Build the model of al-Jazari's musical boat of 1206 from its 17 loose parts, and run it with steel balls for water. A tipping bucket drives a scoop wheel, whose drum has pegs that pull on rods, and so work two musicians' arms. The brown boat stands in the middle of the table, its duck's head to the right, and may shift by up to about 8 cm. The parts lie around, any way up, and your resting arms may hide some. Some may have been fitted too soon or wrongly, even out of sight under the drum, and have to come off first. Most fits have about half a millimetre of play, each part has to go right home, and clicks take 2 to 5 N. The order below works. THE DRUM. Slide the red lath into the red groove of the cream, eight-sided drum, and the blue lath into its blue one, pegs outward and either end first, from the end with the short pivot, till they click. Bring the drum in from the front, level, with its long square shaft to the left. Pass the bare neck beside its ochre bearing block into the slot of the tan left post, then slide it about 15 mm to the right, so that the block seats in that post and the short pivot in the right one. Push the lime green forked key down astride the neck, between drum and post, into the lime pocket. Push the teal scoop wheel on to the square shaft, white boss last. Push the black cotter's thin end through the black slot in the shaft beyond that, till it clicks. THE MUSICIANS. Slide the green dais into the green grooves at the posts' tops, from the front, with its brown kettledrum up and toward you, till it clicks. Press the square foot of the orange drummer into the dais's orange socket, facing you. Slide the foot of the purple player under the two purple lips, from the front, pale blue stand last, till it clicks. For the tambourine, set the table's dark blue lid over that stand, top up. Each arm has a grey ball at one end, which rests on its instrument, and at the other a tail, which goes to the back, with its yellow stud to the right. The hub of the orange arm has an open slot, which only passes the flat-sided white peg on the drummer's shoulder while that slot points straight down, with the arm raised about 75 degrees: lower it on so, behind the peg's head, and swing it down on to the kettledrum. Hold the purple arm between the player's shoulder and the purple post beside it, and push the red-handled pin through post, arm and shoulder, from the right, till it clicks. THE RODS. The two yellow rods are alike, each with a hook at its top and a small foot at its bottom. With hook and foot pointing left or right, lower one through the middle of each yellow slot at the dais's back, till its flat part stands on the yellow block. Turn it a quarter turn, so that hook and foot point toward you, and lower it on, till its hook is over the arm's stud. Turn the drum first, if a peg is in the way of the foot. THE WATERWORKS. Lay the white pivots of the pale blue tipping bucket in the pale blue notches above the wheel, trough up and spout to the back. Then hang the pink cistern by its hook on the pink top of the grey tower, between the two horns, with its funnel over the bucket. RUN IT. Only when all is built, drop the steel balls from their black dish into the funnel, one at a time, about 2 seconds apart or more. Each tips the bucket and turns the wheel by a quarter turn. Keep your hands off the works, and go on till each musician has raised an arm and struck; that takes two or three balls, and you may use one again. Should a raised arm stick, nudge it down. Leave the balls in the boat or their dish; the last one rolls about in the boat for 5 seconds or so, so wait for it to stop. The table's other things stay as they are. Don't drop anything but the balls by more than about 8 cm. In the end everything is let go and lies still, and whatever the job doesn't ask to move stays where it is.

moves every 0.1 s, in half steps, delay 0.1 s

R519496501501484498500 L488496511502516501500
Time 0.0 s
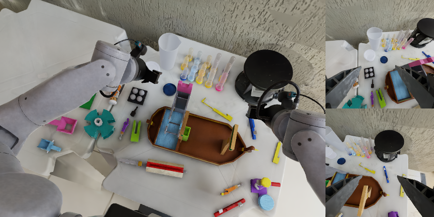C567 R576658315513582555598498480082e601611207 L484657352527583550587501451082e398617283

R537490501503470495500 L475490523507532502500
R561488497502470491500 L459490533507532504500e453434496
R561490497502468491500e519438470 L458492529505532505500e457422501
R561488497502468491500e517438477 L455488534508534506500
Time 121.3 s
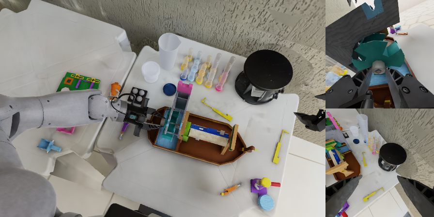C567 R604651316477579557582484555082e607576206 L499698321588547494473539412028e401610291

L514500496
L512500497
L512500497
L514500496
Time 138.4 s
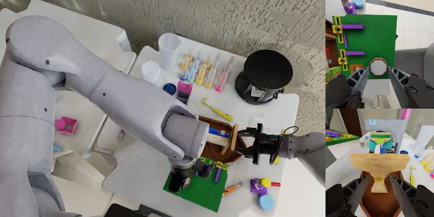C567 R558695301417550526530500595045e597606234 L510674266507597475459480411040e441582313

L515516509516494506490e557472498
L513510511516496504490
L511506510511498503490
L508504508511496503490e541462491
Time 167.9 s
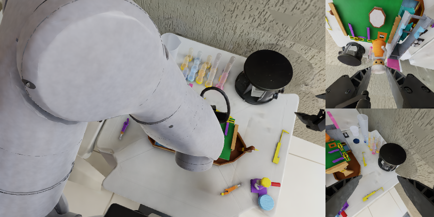C567 R604650316477579557581484556082e607581205 L526652320522574564403512520031e480534281

L502512499506508509490
L502510501506508507490e505516513
L501508502505506505490e501516518
L501512498503504503490
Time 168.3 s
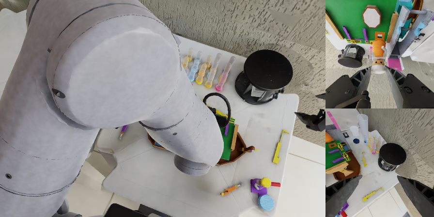C567 R604650316477579557581484556082e607581205 L526654320522572566404505526031e484536280

L504508499503506505490
L501504502503504503490
Le496504509
Le494504510
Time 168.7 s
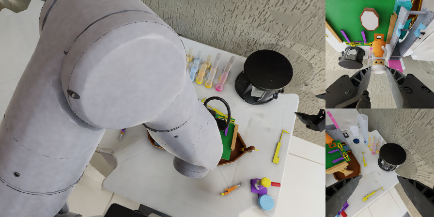C567 R604650316477579557581484556082e607581205 L527656320522571567404502529031e485538281

hold
hold
L502496501
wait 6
L500504500
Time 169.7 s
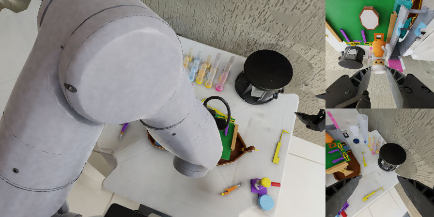C567 R604650316477579557581484556082e607581205 L527656320522571567404503529031e484538282

L500508500
L499510498498502501490
L498512499e491512521
L498512501e488514526
L498514499496500501490
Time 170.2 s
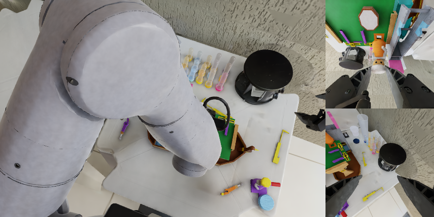C567 R604650316477579557581484556082e607581205 L527657320523571567405502530031e484539283

L499508498
L498504499
hold
hold
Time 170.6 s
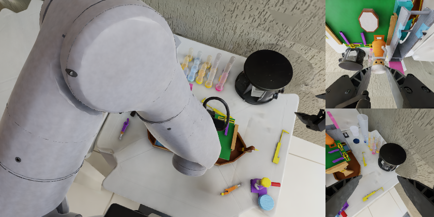C567 R604650316477579557581484556082e607581205 L527658320523572566405502530031e483541285

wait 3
L500506500
L500508500
L500508500
L501508502
L502512501e497518519
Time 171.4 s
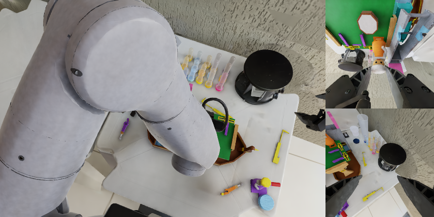C567 R604650316477579557581484556082e607581205 L526660320522572565405502530031e483542286

L502516501e497524521
L499512498
L499510498
L500512500
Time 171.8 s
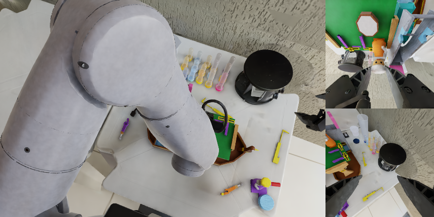C567 R604650316477579557581484556082e607581205 L527662320523572565405503531032e483544289

L500514500
L500508500e495514514
L498506499e491512515
L495508495
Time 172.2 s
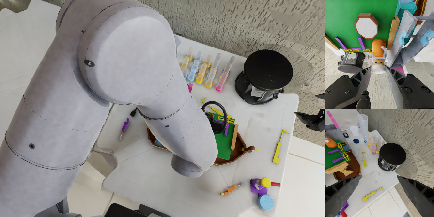C567 R604650316477579557581484556082e607581205 L527664320523572566405502531032e483547290

L494508493498498501490
L495508495
L495508495
L495508495
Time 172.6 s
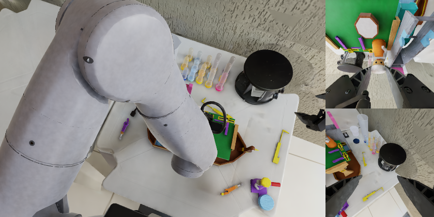C567 R604650316477579557581484556082e607581205 L527664320523572566405503530031e483547291

L495508495
L495508495
L495508495
L495508495
L495508495
L498504499499500502514
L501500502500500500509
L495484489500500500506
L492470477
L492462471
